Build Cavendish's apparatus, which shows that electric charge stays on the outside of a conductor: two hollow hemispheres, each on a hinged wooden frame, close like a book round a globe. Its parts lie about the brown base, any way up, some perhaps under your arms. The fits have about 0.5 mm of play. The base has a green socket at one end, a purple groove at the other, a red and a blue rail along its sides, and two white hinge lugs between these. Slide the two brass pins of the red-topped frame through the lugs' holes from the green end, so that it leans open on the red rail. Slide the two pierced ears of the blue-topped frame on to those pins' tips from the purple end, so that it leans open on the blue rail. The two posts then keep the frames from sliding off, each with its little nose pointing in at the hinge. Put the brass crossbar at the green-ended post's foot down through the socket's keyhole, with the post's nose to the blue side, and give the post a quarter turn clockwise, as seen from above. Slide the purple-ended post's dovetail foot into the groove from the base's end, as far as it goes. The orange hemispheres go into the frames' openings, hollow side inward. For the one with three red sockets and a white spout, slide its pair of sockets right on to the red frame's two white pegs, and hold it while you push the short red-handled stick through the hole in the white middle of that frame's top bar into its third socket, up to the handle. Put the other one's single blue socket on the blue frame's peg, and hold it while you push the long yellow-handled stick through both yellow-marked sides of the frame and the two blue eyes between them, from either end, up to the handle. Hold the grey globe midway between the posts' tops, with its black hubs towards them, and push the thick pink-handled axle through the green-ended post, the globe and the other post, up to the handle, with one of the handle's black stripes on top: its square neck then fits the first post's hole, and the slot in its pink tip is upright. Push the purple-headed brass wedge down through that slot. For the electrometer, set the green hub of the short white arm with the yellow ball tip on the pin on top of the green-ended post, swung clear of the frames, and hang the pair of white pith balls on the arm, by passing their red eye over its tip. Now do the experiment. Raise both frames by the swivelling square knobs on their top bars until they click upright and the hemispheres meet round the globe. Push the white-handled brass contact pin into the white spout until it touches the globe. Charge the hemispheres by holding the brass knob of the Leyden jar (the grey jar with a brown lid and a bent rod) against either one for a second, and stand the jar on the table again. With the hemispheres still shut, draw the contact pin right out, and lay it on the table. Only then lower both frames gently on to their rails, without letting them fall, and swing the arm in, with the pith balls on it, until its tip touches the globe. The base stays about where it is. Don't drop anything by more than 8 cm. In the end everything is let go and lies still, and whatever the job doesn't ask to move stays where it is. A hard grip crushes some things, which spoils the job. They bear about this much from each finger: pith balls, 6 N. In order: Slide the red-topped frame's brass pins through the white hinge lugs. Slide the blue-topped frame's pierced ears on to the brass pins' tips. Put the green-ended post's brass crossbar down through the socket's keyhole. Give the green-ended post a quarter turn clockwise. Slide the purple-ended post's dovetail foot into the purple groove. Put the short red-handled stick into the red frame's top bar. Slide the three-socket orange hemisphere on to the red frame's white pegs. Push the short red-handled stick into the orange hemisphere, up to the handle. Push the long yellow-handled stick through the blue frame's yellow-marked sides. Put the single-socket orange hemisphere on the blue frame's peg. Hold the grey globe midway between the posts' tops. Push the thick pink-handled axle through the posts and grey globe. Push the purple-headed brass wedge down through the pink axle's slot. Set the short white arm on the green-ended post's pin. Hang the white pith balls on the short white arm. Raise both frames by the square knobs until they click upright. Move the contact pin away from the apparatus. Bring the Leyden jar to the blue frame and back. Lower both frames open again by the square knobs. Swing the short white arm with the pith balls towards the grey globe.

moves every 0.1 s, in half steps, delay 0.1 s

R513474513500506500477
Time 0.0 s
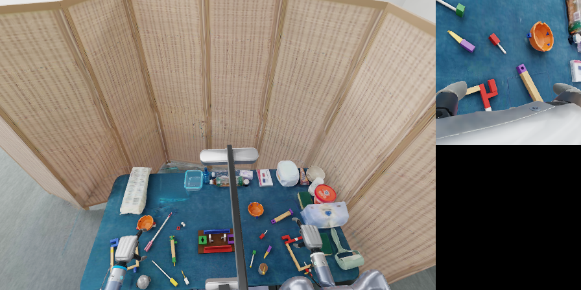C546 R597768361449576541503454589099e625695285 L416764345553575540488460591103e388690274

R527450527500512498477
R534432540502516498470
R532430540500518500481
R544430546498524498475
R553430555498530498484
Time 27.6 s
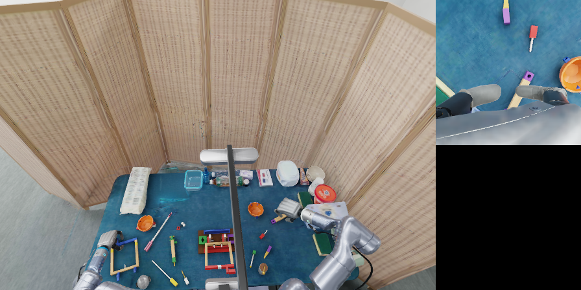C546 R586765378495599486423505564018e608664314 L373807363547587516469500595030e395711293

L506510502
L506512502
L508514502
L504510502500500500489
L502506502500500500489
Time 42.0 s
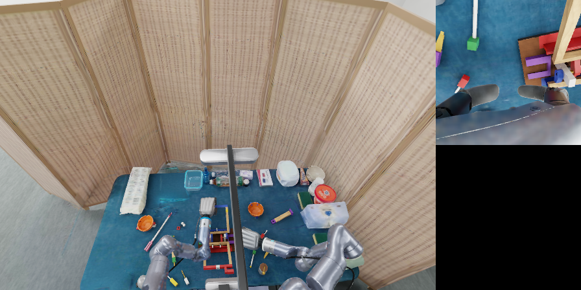C546 R535784357502597525401498513023e610692320 L499787406548579537494460592012e450723328

R437522473510482499500
R459514486508488498500
R467512486504492500505
R468510490506490498505
R467510486506490500500
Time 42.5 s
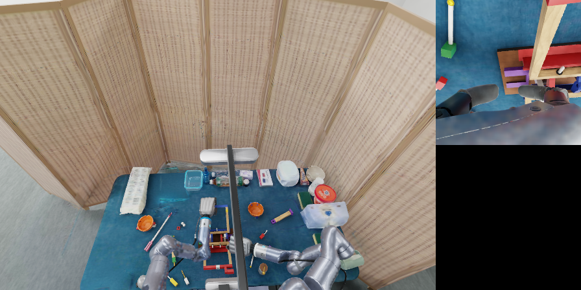C546 R523789352499595532400499501024e607700321 L499787406548579537494460592012e450723328

R474508493506492500500
R478506493504494500500
R484504495
R484504495502496500500
R486504495502496498500
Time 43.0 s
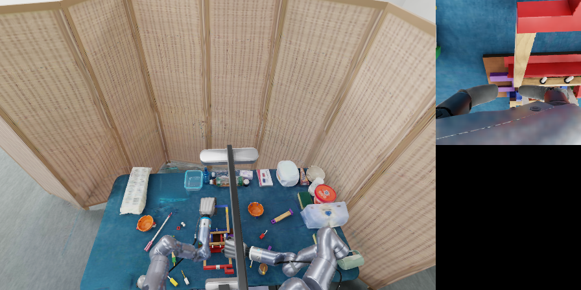C546 R519790350498594534400499497024e605704322 L499787406548579537494460592012e450723328

R486504495504494498500
R484504495
R490502497
R496500500
hold
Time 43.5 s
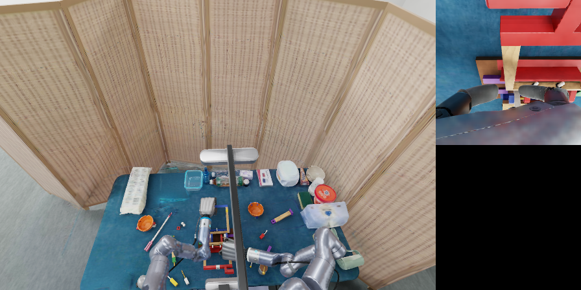C546 R516791349498593536400500494024e604706323 L499787406548579537494460592012e450723328

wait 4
R500510504
R500518508
R500520506
R500514502
R500512500
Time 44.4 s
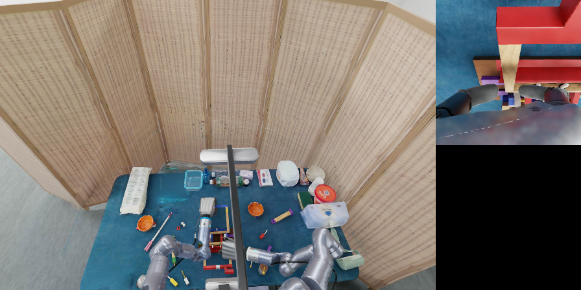C546 R516794351498593536400500494024e603707323 L499787406548579537494460592012e450723328

R500512502
R500514502
R500512502
R500512500
R500510500
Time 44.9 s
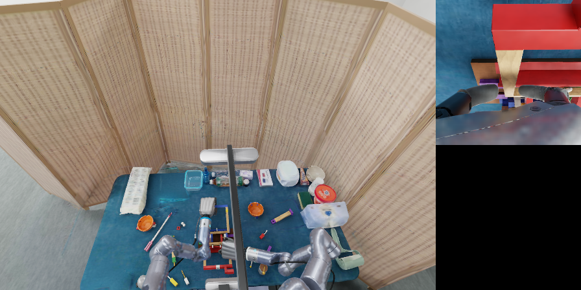C546 R516796352498593536400500494024e602709324 L499787406548579537494460592012e450723328

R500506500500498500472
R500502498500498500472
R502502498500500500491
R502502498500500500492
R500502498500500500492
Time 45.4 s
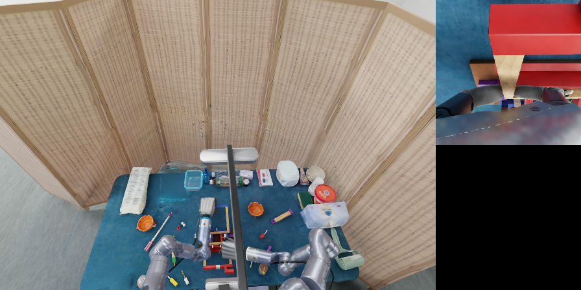C546 R516797352497593536400499494012e601709324 L499787406548579538494460592012e450723328

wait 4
R502500498 L500498498502500500493
R502500500 L500494498506500500493
L500496498
R504500500
R506500500
R506500500
R508500502
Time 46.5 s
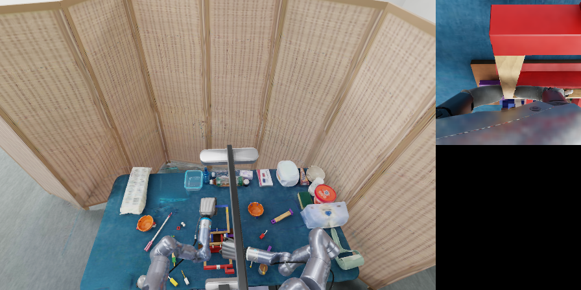C546 R516797352497593536400499494012e601709324 L499786406548578539494458591012e450723328

R508500502
R508500500
R508500500
R506500500
Le506494504
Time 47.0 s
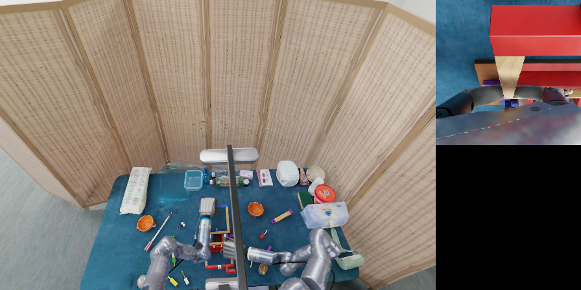C546 R518797353497593536400499494012e602709324 L499786406548578539494458591012e450723328

Le506494504
hold
hold
hold
R502500500500500500516 L500500500500500500517
R502500500500500500516 L500500500500500500517
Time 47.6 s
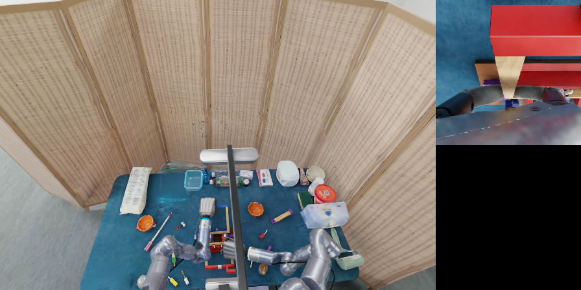C546 R518797353497593536400499494012e602709324 L499786406548579539494458591012e451723328

R502500500500500500512 L500500500500500500513
R500498504
hold
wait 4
R500478494 L489478489
R503458486 L475454479
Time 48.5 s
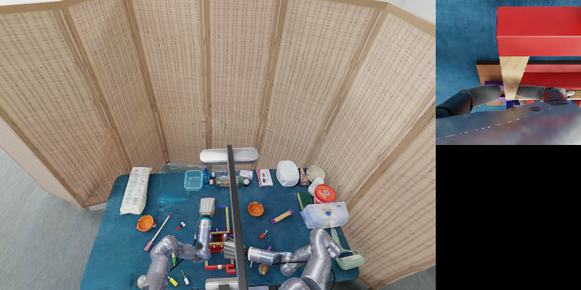C546 R518796352497593536400500493018e603707323 L498785405548579539495458591019e449721329

R518458495498508502500 L472436491504504504507
R538470508494514502500 L480432503507508510507
R547476514494514502500 L484428509509508510505
R528484509498508500500 L494454506506506506500
R532486510498510500500 L492454506506508508506
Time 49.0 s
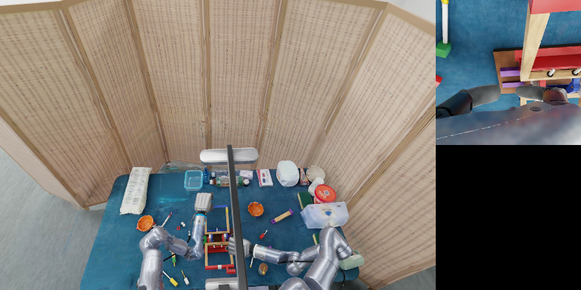C546 R526787353499594534400498502018e608699320 L493769405544580541502453588023e441708333

R543482512494514502500 L488444505507512512506
R557478523496518504500 L481426511511512515500
R535488514498510502500 L490456505507508510500
R539488512496512500500 L486466497507510512505
R553482519494516502500 L474466491509514520505
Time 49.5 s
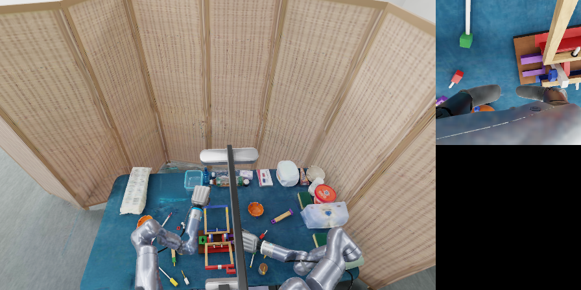C546 R537783358501595530401496515018e612692317 L489756406539581544516447584026e435697334

R559480523496518502500 L468462494511514521500
R559482523498518502500 L467478488509514520500
R563480521494520504500 L465486482509516522500
R559482521494516502500 L467492482507514522500
R559480523496516500500 L465498480507514522500
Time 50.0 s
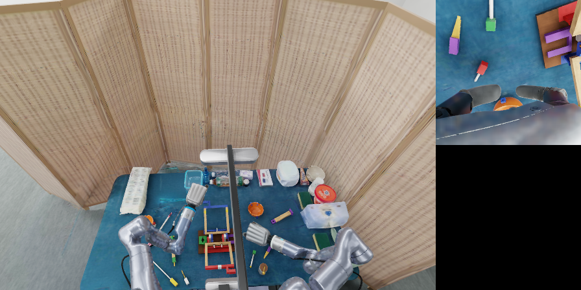C546 R550778363502597526405495529018e615686313 L481751404530583547534445576027e429690333

R561480523496518502500 L463502474507516524500
R559482521496518502500 L463504474507514522500
R559482521496518502500 L463506470507514520500
R563480523494520502500 L462510464507516522500
R561482523494518502500 L464512468505512522500
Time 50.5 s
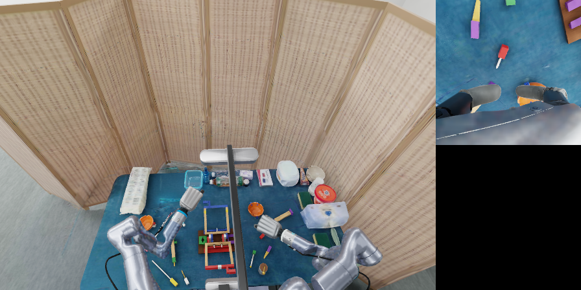C546 R566772370503598520411494546018e616677310 L472752396519585549556450566027e423685329

R561480521496516502500 L464514462505514522500
R563480523496518502500 L464518454505516524500e471492483
R559482521496518500500 L462520458503514522500
R559482521494518500500 L466524452501514520500
R563480521494518502500 L465528446503516522500
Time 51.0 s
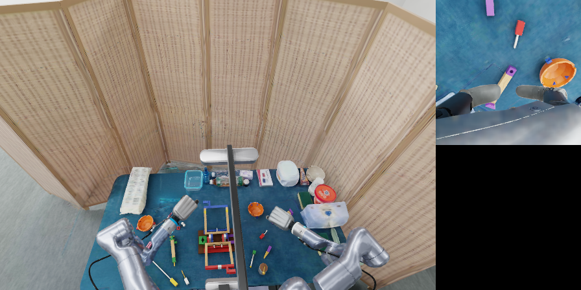C546 R580767376504599515420494560018e616671308 L464756385509586551574460555027e417683326

R559480523496516502500 L467530448501514522500
R531490512498508500500 L466532450501514520500
R510498503 L467534446501514520500
L465540442501514522500
R500504498 L480524465499510512500
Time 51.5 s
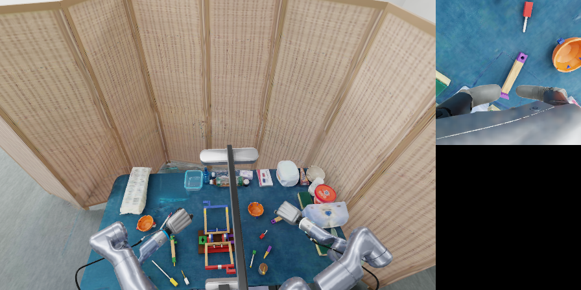C546 R586764378504599513423494564018e615669307 L457763373500586551585473545027e414684324

R500504498 L484530467499508510500
L480540459501512514500
L475554447499514518500
L482534465499508512500
L488540467498506508500
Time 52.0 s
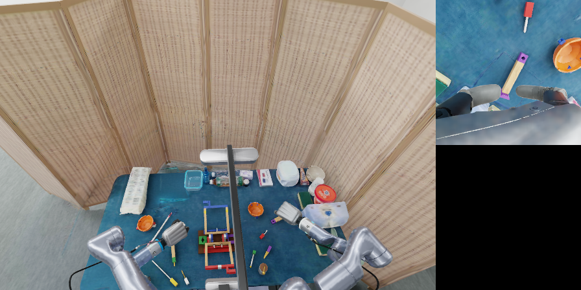C546 R586765378504599513423495564018e615669307 L452772364495585552591483537027e411690322

L486550463499508510500
L482564455497510512500
L490542469498508508500
L492542470500508506500
L490552465500508508500
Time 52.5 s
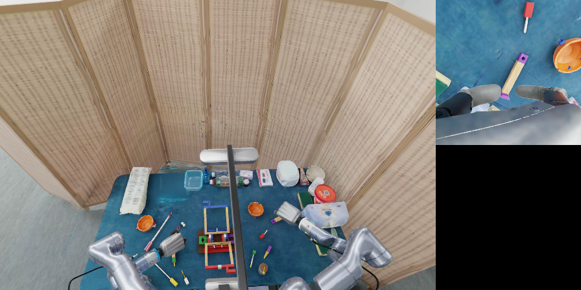C546 R586765378504599513423495564018e615669307 L448785355491585552595491530027e409698320

L486564459497508510500
L491544472498506506500
L493538474498506506500
L493534478500506506500
L493534478498504504500
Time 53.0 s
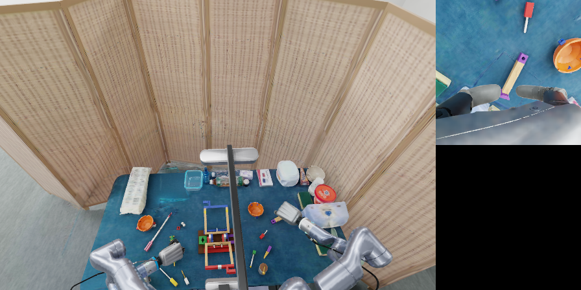C546 R586765378504599513423495564018e615669307 L446794349489585552597497526027e408706317

L495526482500504504500
L497522484
L499518486498504502500
L499516488
L499514490500502502500
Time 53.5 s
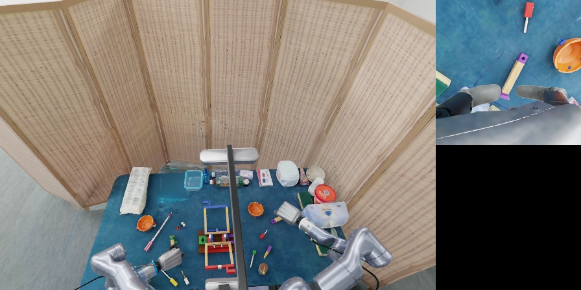C546 R586765378504599513423495564018e615669307 L445799347489585552597499523027e408710315

L499514488
L499514488498502502500
L501510490
L500506494
L502504496
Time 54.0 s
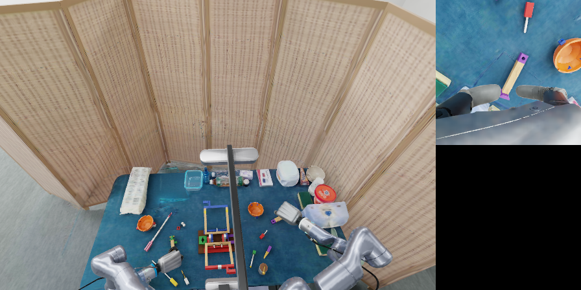C546 R586765378504599513423495564018e615669307 L444802345488585552597500523027e408712314

L502502496
L502502496
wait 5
L497518512
L495538522
L493534524
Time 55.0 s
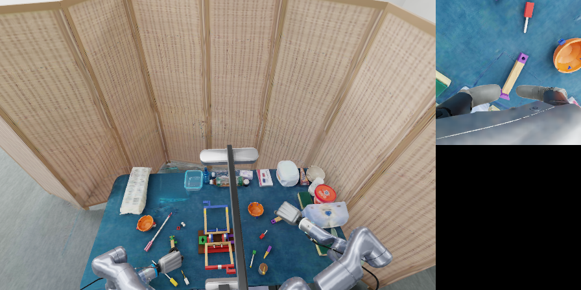C546 R586765378504599513423495564018e615669307 L444806346488585551598500522027e409714314

L495522518
L497508512502500502470
L498502506502500502470
L500498504502500500489
L500498504502500500489
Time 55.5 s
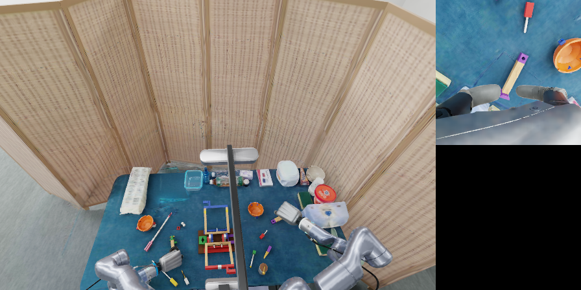C546 R586765378504599513423495564018e615669307 L443809348488585551598501522016e410716314

L500498504500500500489
L500476504
L500454504
L498442502
L500442498
L500464500
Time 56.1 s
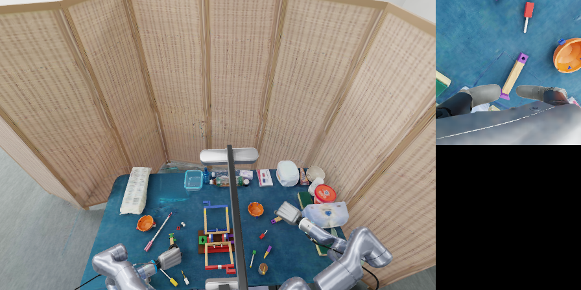C546 R586765378504599513423495564018e615669307 L444798348488585551598501522016e409709316

L500488500
hold
hold
L510492505493492490490
L520486509485482477490
L525478515483478473490
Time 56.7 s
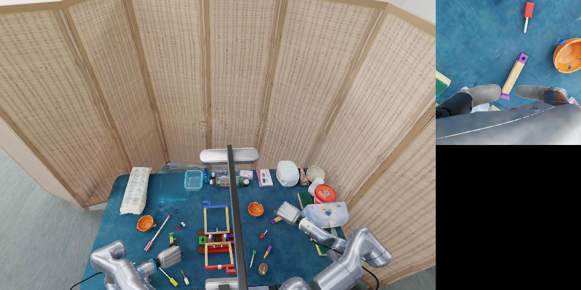C546 R586765378504599513423495564018e615669307 L446796349493590544595493530016e409705318

L525478515481480475490
L525478517481480475490
L525478517483480475490
L525480513483480475490
L527480513481480473490
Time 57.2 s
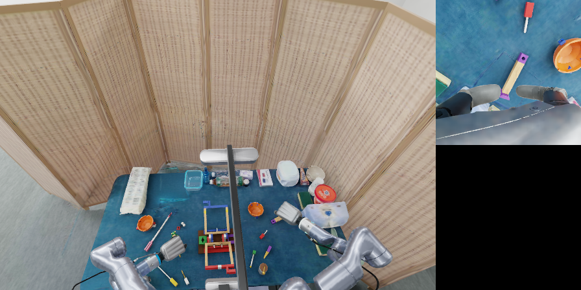C546 R586765378504599513423495564018e615669307 L452791352506596529586480547016e409703319

L527480515481478473490
L525480515483478475490
L525480513481480475490
L525480513481480475490
L525478515481480475490
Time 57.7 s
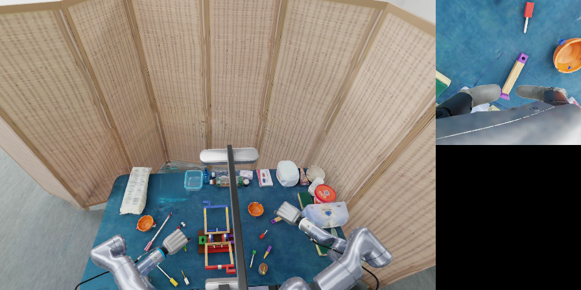C546 R586765378504599513423495564018e615669307 L459786355527595513567472568016e410700320

L527480513481480473490
L525480515483480475490
L525480513481480475490
L527478513481480473490
L527480513481480475490
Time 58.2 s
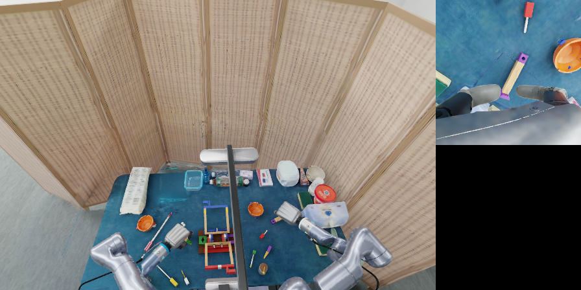C546 R586765378504599513423495564018e615669307 L466782358547588504546471584016e410698321

L527480513481478475490
L527478513481478473490
L527480513481480473490
L527480513481480475490
L527478513481480475490
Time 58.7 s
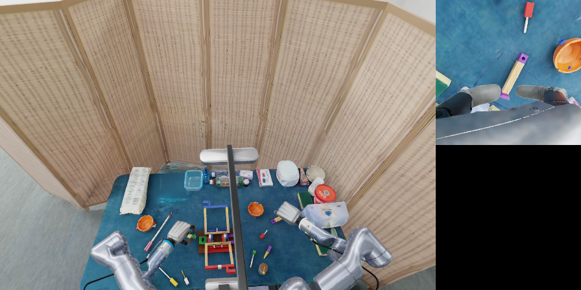C546 R586765378504599513423495564018e615669307 L471778361564577500526478594016e411697321

L529478514481480473490
L527480513481480473490
L527480511481480473490
L529480512481480473490
L529478512481480473490
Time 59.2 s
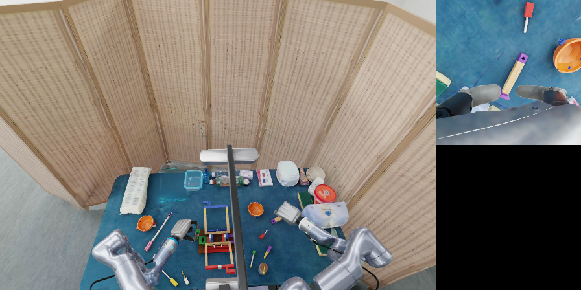C546 R586765378504599513423495564018e615669307 L478772364582558503501493600016e412697322

L522496507487488481490
L514512505494494492490
L506520502496496496490
L504516502496496496490e496520494
L502516504498496496490
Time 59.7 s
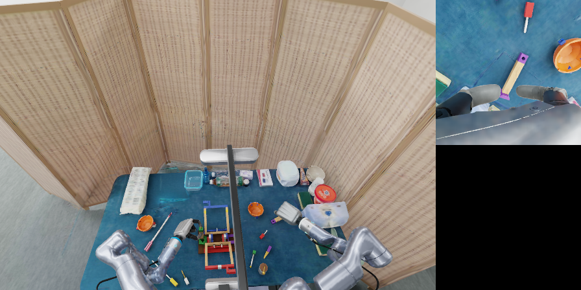C546 R586765378504599513423495564018e615669307 L481775365585552504496499600016e412699322

L504514504498496496490
L504514502498498496490
L504510502498498496490
L500506502
hold
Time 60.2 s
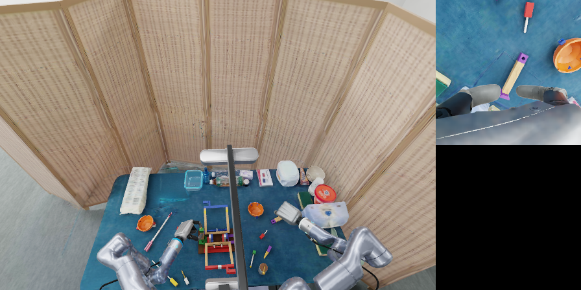C546 R586765378504599513423495564018e615669307 L482778365587550505494501600016e412702322

hold
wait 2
L500504500
L500508500498502500490
L500506500
L498504500
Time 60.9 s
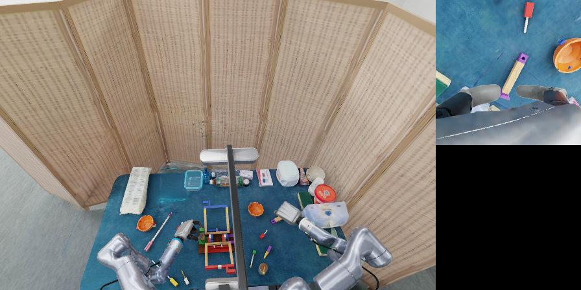C546 R586765378504599513423495564019e615669307 L482779365587549504495502600016e412703322

L500504500
L500506500
L500506500
L500506498
L500510498
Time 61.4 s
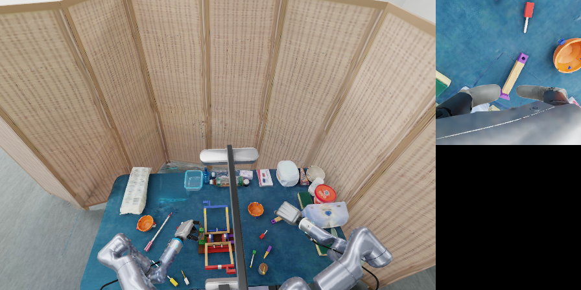C546 R586765378504599513423495564019e615669307 L482779366587549504495501600016e413703322

L500514498
L500512498
L500512498
L500514498
L500514498
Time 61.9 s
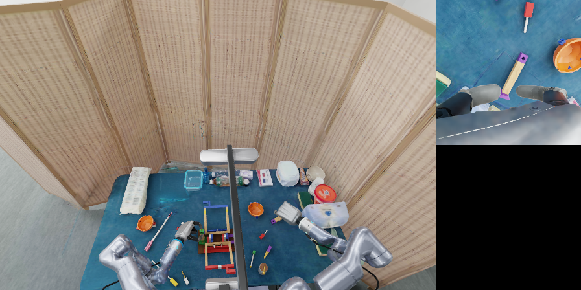C546 R586765378504599513423495564019e615669307 L482783366587550504495501600016e413706321

L500510498
L500508498
L500506498
L498504498
L498504498
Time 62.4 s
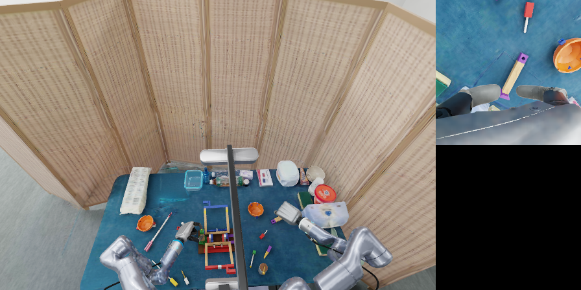C546 R586765378504599513423495564019e615669307 L482783366587549504495501600016e413706321

L498504498
L498504498
L498504498
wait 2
L498502500500514500490
L498502498500530500490
L498504498500538504490
L498504500500538504490
L498504500500538504490
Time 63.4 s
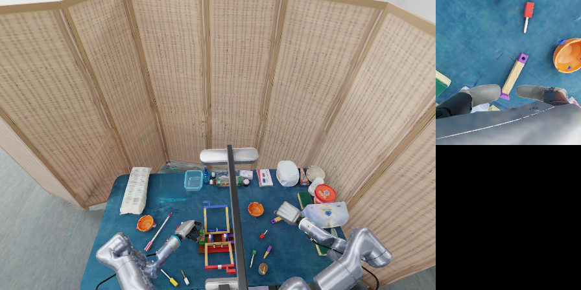C546 R586765378504599513423495564019e615669307 L482783365586548484517502598016e413701322

L496504500502538504490
L496504500502538504490
L496504500502538504490
L498504502502538504490
L498504502504538504490
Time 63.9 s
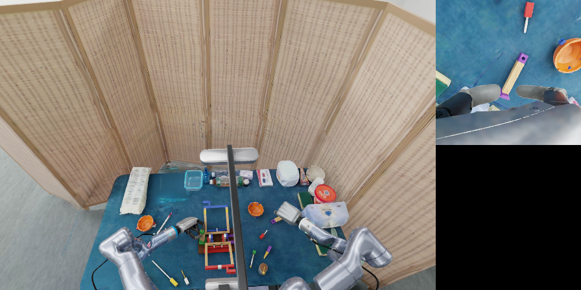C546 R586765378504599513423495564019e615669307 L482783365575548454551503586016e418699326

L498504500504538502490
L498504500504538502490
L498504500504524502490
L498504500504510504490
L498502502
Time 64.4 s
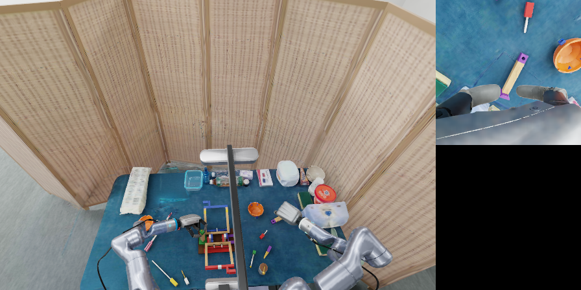C546 R586765378504599513423495564019e615669307 L482783365564549441567502574016e423704328

hold
hold
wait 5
R470504496492500506500 L498502500500500500517
R440508495483500511500 L498502500500500500517
R424510494481500515500 L500502500500500500514
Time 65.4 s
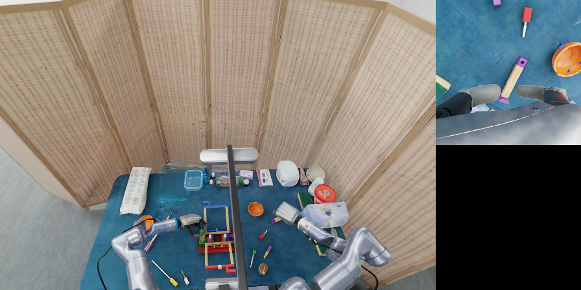C546 R580766377500600507423496564019e614669308 L481784366564550441567502574021e423704329

R456504500490500509500 L504498496498500498505
R454506498490500509505 L504498498
R440510497485500511505 L504498498
R422510494481498515505
R454506498490498509500
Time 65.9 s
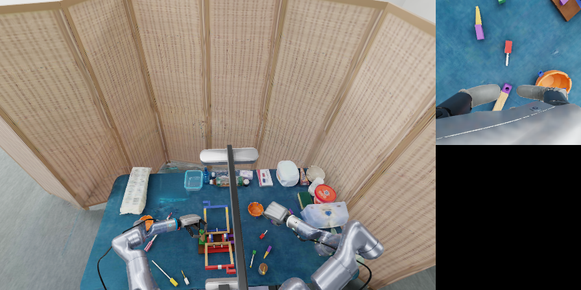C546 R566768376489599494424496565020e611669313 L481784365564549441567503574023e423704329

R456506498490500509505 L490490509
R440510495485500513505 L479484517
R424510496483498515500 L471482523504500502500
R452504498490498507500 L479490515
R456504500490500507500 L470490504504496506500
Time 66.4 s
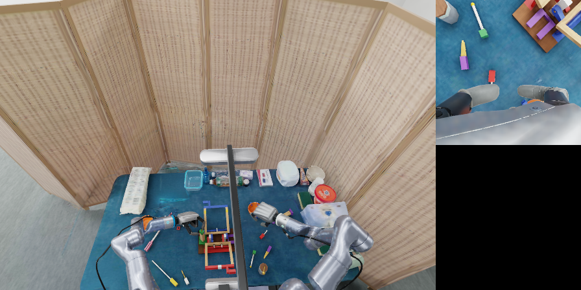C546 R552770375480596483424496565022e607671319 L478781369564550441567502574023e422702328

R440508497483502513500 L454488494505494510500
R424510494481498515500 L444484495507490512500
R454506498490498507500 L466490496504494506500
R456506498492498508506 L464490492504492508500
R440510497485500513506 L449488487507492514500
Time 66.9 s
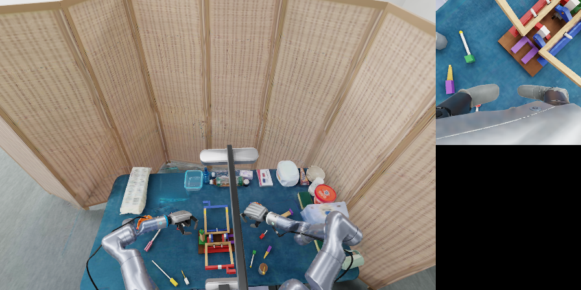C546 R540773374471591471425497566023e603674324 L468779367562558447564502577023e417693326

R424510494483500515505 L435482487509488516500
R454506498490498507500 L460490492506492508500
R454506498490500509505 L461490488504490508500
R442510499485500511500 L449488485507490514500
R424512492481498515500 L435484483509488516500
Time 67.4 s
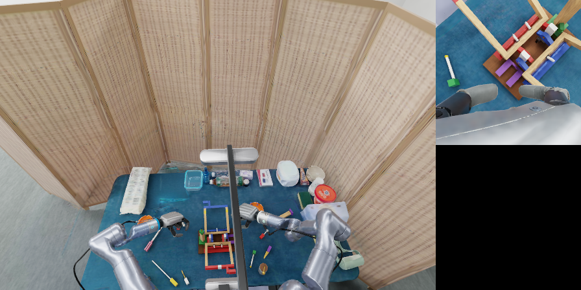C546 R525775373461582459426498567026e598679330 L455775364558569457557504582023e412683322

R454504498492498508500 L460490490506492508500
R456506498492498508500 L459492488506490508500
R440508497485500513500 L447488485509490514500
R424512492483498515500 L435484483509488516500
R454508496490498509500 L460490490504492508500
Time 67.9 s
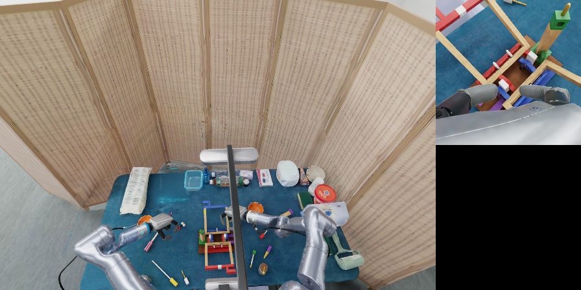C546 R508777372452571448426499567026e589686335 L442772360551579467550503586023e407674315

R456508498492498508506 L461492488504492508500
R444512497485500511506 L447488485509490514500
R432512491483498513500 L439486483509488514500
R458510494492498508500 L461490488506492508500
R466508496494498506505 L468492490506494506500
